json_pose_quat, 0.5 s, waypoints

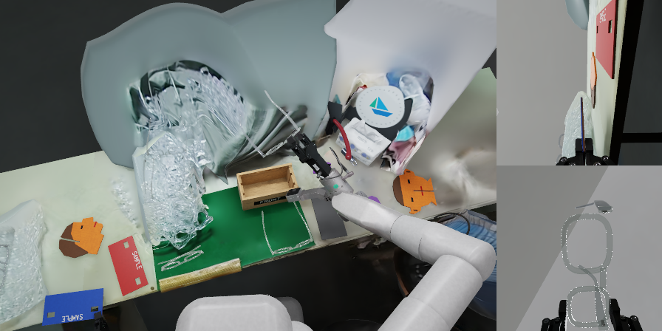R 553 -167 305, 67 62 41, -72 43 54, 46. L 155 425 34, 95 32 1, 1 0 -100, 3. Camera 73 -12 1133, 44 -2 -90, -6 -100 -1
{"right": {"position": [0.553, -0.167, 0.305], "rotation": [0.649, -0.030, 0.542, 0.533], "gripper": 0.046}, "left": {"position": [0.155, 0.425, 0.034], "rotation": [0.576, -0.574, 0.408, -0.416], "gripper": 0.003}}

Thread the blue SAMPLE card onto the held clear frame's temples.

{"right": {"gripper": 0.000}, "left": {"position": [0.302, 0.342, 0.189], "rotation": [0.523, -0.444, 0.238, -0.688], "gripper": 0.000}}
